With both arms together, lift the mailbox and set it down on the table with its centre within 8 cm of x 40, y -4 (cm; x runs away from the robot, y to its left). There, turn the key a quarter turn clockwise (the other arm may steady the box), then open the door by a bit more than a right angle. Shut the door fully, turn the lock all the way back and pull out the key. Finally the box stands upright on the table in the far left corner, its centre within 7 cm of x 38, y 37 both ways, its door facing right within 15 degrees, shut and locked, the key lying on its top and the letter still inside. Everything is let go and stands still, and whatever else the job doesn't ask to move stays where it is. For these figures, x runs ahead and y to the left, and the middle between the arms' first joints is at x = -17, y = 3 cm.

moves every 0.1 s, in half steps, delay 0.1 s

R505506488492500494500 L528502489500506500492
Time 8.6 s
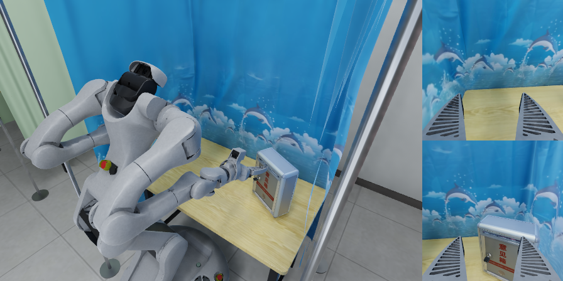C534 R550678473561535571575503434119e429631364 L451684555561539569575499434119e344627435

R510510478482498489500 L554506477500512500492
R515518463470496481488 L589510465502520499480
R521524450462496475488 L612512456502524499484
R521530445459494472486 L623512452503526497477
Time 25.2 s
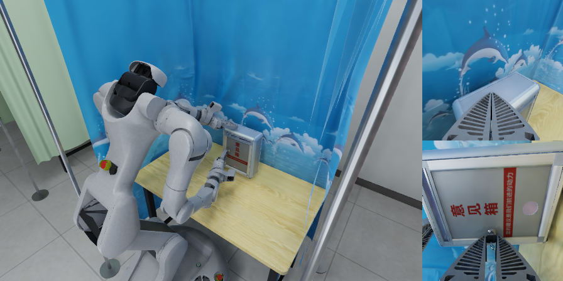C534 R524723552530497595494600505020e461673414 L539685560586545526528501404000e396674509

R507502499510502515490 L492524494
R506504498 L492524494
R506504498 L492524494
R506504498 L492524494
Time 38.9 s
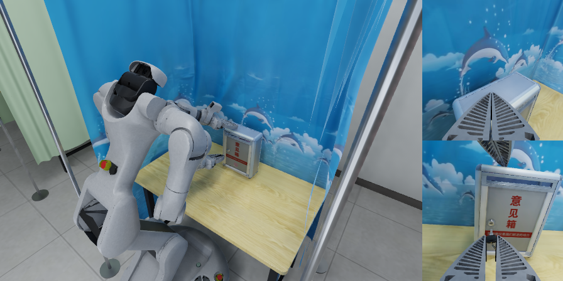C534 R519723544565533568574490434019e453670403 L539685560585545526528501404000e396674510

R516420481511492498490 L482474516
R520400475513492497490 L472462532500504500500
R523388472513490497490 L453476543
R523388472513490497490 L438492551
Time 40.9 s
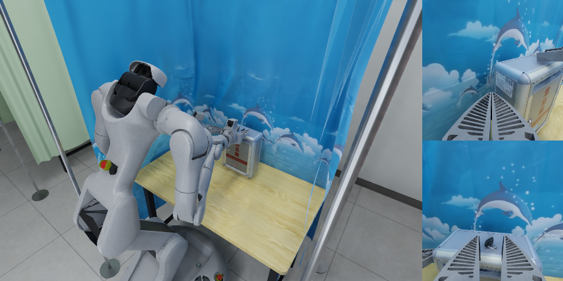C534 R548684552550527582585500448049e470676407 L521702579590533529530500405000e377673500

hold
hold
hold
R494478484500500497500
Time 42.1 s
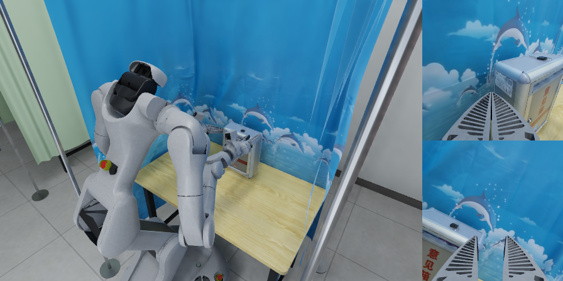C534 R559677523562508578570451449058e479670376 L521702578590533529530500405000e377673500

R512552487451496465500
R516550500450498467500
R518546506450498467500
R522544507448498468500
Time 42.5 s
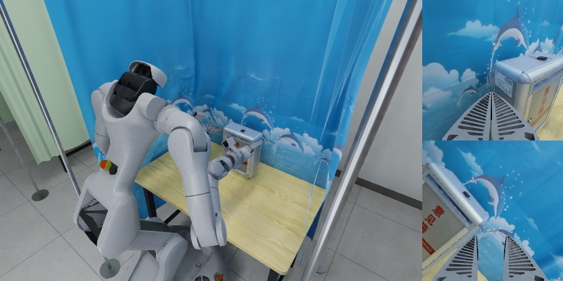C534 R561688520564519575555421473059e489668374 L521702578590533529530500405000e377673500

R528542505450498467500
R531536505451500465500
R532534507451500465500
R539516508464500473500e547508557
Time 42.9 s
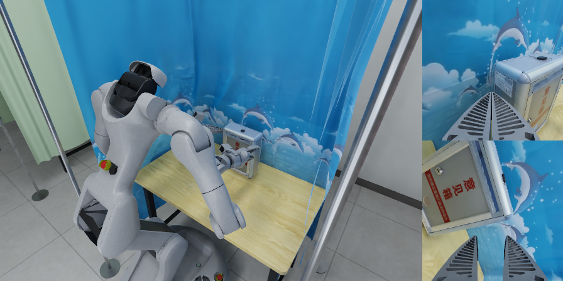C534 R561701520567532567537408507059e504670383 L521702578590533529530500405000e377673500

R539500508475502477500e515510542
R505512506486498491500
R504504505
R503496503
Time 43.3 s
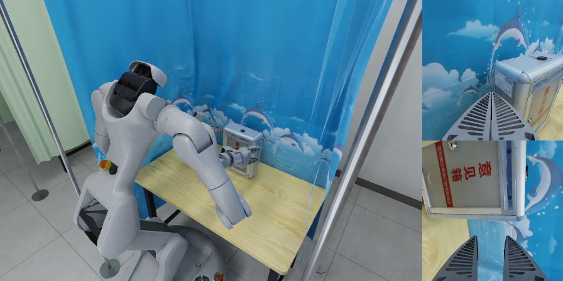C534 R566703521571534562526406522059e510671390 L521702578590533529530500405000e377673500

hold
hold
R506506519499500498500 L516506510
R515510535499502498500 L533512517
R507508544e464522541 L543506516
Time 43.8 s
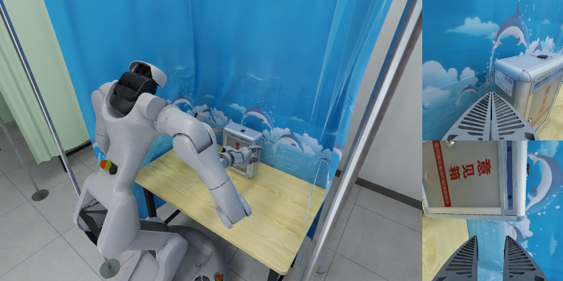C534 R568704523572534561526406522059e509672392 L522704579590534528530500405000e378673501

R492506546e450524540 L545498509
R481512533 L533494498
R481508521 L519494491
R487500519e459512517 L514496488
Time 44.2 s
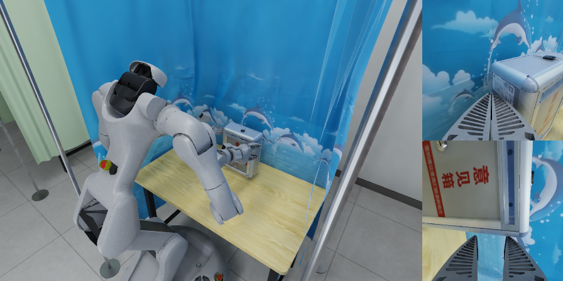C534 R567705530572534561526406522059e503675399 L529705579590533529531500405000e384674504

R487498519e451512516 L514496483
R479496516 L511488482
R482490513 L511480482
R485472513e480504504 L513464481497506497500
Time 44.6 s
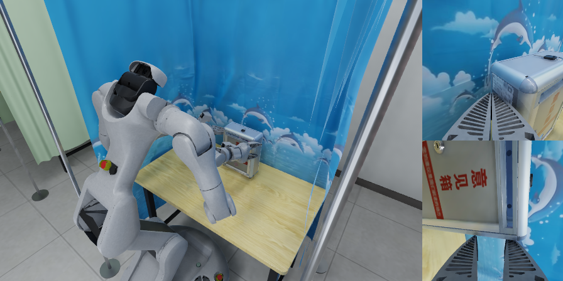C534 R567704531573534559526406522059e497677401 L529704580589534531533502406000e385674503

R488454513e476504505 L514450480499506496500
R482454513 L512446484499506496500
R482460513 L511452482497506497500
R488472513 L513466481496506495500
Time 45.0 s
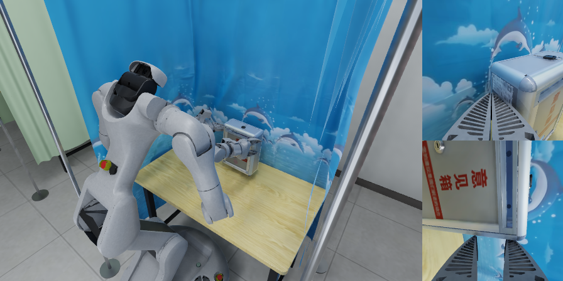C534 R567698531573535559527406522060e495677401 L529698580588535531533502406000e385674504

R491482514e488502505 L514478480498506494500
R491490514e488502505 L516486478498506494500
R488492510 L516486478498506494500
R489494512 L513488478496506495500
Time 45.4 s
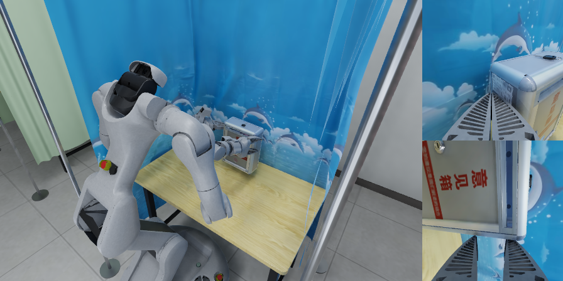C534 R567696532573534559527406522060e494677402 L529696580589534531533502406000e385674504

R489494512 L513488478496506495500
R489494512 L513488478496506495500
R489494512 L514488477496506495500
R489494512 L514488477496506495500
R489494512 L513488478496506495500
R489494512 L513488478498506494500
R489494512 L514488477498506494500
R489494512 L516488478497506497500
R489494512 L516488478497506497500
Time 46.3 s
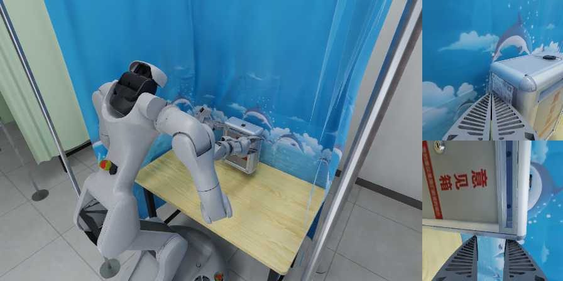C534 R567696532573534559527406522060e494677402 L529696580589534531533502406000e385674504

R489494509 L516488478496506495500
R489494509 L514488477498506494500
R491494511 L514488477498506494500
R480494525500488500500 L489488478499500496500
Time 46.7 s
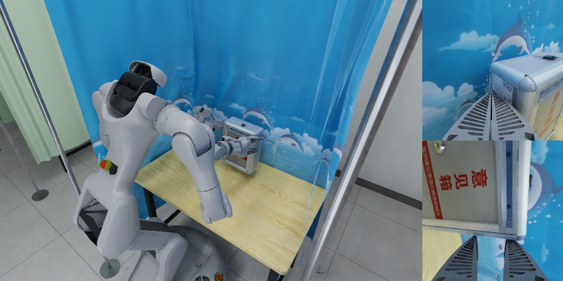C534 R567696532573534560527406522060e495677401 L529696580589534531533502406000e384674503

R467494539500480500500 L462488480497496497500
R458494549502474499500 L445490482496492495500
R458494552502472499500 L442492479498492494500
R456494554500472497500 L441492475498490494500
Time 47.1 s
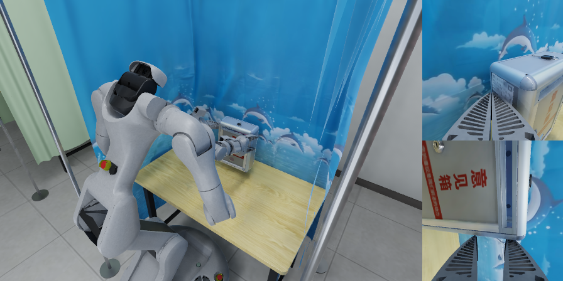C534 R562696537565535567525406524060e498676399 L519696581586534538540502408000e379674497

R456492556500470497500 L439490476496490495500
R452492558502470499500 L441490475496490495500
R449492557502470499500e521496500 L442490476499490496500
R446492560502470499500 L445490476499490496500
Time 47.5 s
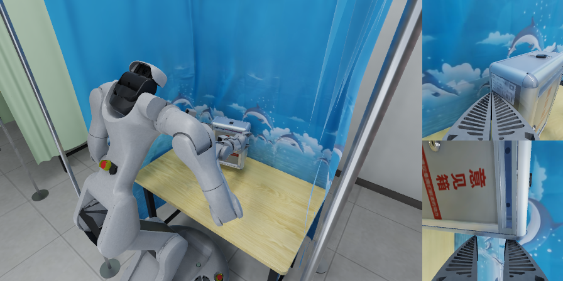C534 R556696547553535578520406528060e503675398 L504696580581534547549502413000e371672484

R442492561502470499500 L445490479499490496500
R442492564502470499500 L446490478498490494500
R440490565502470499500 L449490478498490494500
R439490566502470499500 L452490478499490496500
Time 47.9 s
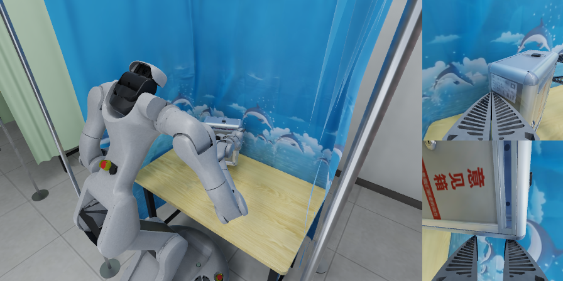C534 R548696557538535586515406531060e508674400 L490696579576534555558502419000e364668472

R436490566502468499500 L455490481499490496500
R431492567502468499500 L454490484499490496500
R429492567502468499500 L456490485499488496500
R427490566503470500500 L458488489500488494500
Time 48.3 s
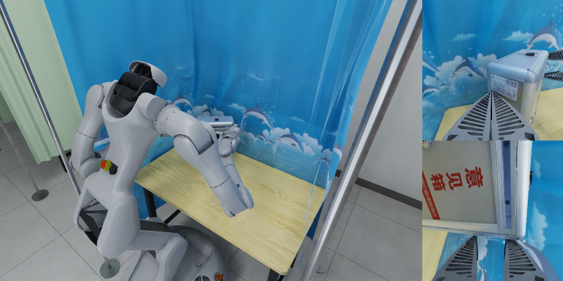C534 R538696570520535591507406534060e515672407 L476696578569535564567502426000e360663460

R427490566503470500500 L462486490500490494500
R424492565501470502500 L464488492502490496500
R423490564501472502500e507496557 L468486493502490496500
R423488564503472500500e504494560 L469486495502490496500
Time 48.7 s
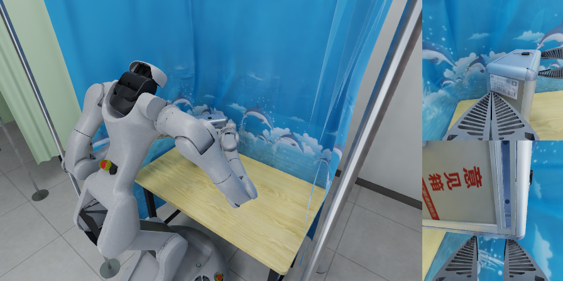C534 R530697581507535593502406535060e518671415 L467696577563534569573502432000e359658452

R422488562503472500500 L472486495499490496500
R422488562501472502500 L473486497500490494500
R422488560501472502500 L476486497502490496500e488482484
R421488561503472500500 L477486498502488496500e486482491
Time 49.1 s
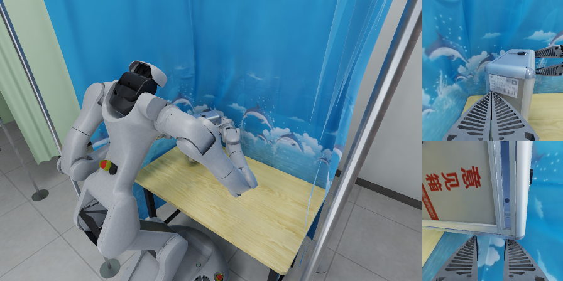C534 R519697592492535593497406535060e520669427 L458696578556534575580502439000e358655446

R422486560504472502500 L483486499502490496500
R421486555503474503500 L484484500500492494500
R420484554501474502500 L484484500500490494500
R414484553501472502500 L483484502502490496500e490490495
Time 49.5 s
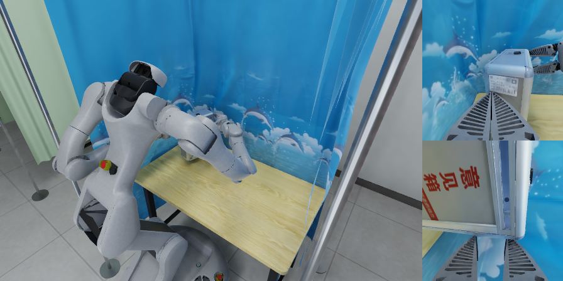C534 R509697603479535591492406534060e521664440 L452697578549535580585502447000e357652443

R416484549503474503500 L487484503503492495500e486490502
R437484531504482502500 L498486501503496495500
R450502519501486502500 L504504499
R451518514501486502500 L504520499500498497500
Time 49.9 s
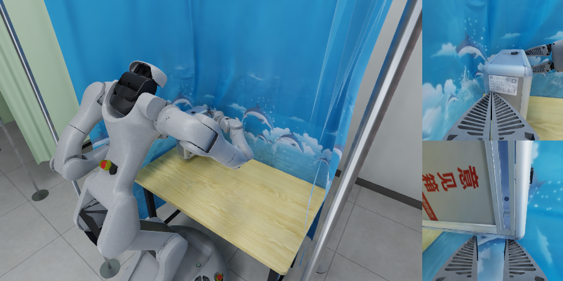C534 R501697611469535588488406533060e519658452 L447696579544534583588502453000e356650442

R454514511501488502500 L506516500
R464508505501492502500 L511510501e487504519
R467510499501492502500 L513510502e484504522
R470508496501494502500 L516504500502504496500
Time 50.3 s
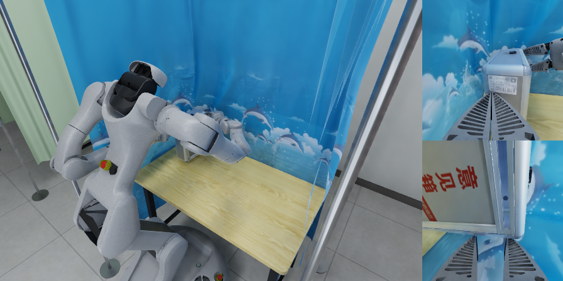C534 R498702614466535587487406533060e517656457 L446702579542535584589502455000e356650443

R473504499501494502500 L511500498502504493500
R476508500501494502500 L507500496500502494500
R477508498501494502500 L505502496
R480504499 L504500499
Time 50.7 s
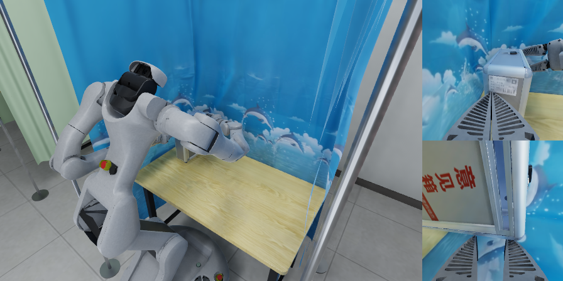C534 R498704614465534587487406532060e516655459 L446703578543534584589501454000e354650444

R486502499 L503498497
R489502499 L499498496e487492503
R489502499 L499498496e487492506
R496502501 L495498497
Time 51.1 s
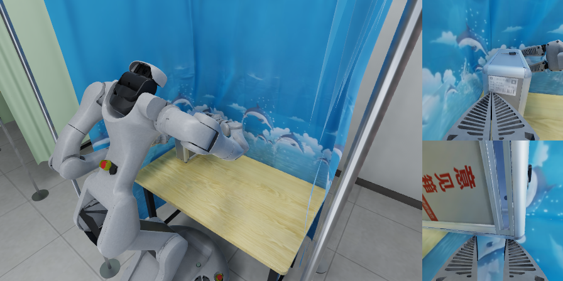C534 R497704614464534587488406531060e516654460 L446703578544533584589500454000e354650445

R500502503 L492500497
L495500497
hold
hold
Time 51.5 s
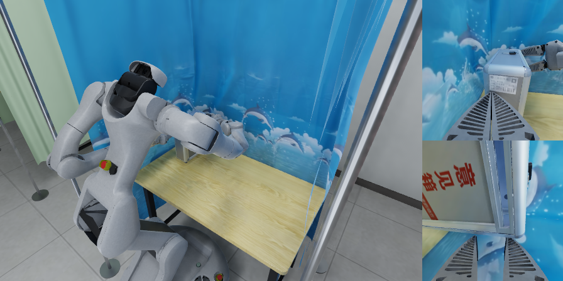C534 R498704615464534587488406531060e515653461 L445703577544533584589500454000e352649444

R497502500
hold
hold
hold
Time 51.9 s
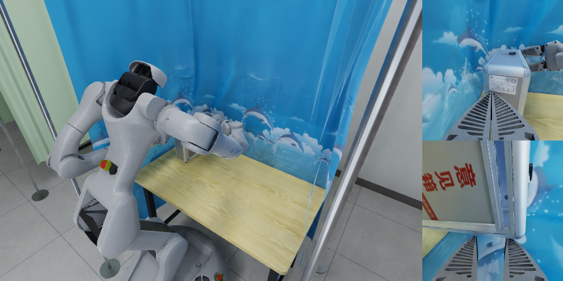C534 R497704615463534587487406531060e516653461 L445703577544533584589500454000e352648444

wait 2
R521494490 L487496488500500500514
R541490480 L474492473500500500506
R558482460500500500524 L469480458500500500528
R561478445500500500524 L468472451500500500524
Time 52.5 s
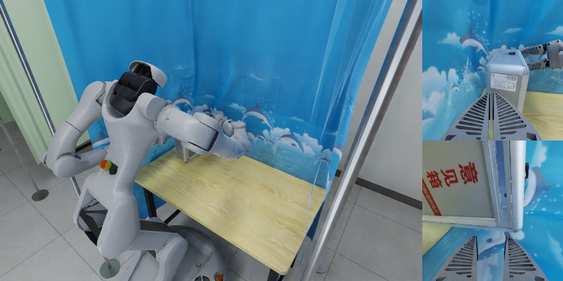C534 R501702612463534586486406531065e519654459 L442702574544533583588500453011e350644442

R560480435498502501535 L475462447500500500540
R560482432498502501524 L481456445500500500540
R553486439498502501527 L482458452501500502540
R545488448498502501517 L484464461500500503540
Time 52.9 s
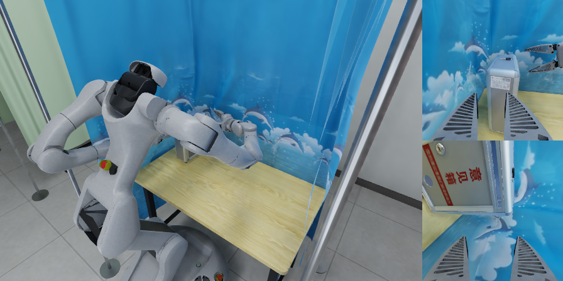C534 R512696601463534587486406531107e528656447 L438694564545532583588500453065e346632435

R525496468498500501509 L492480478498500501540
R511502485 L496494493500498500533
R505502496 L499498498500498500517
L500498500500500500506e492500507
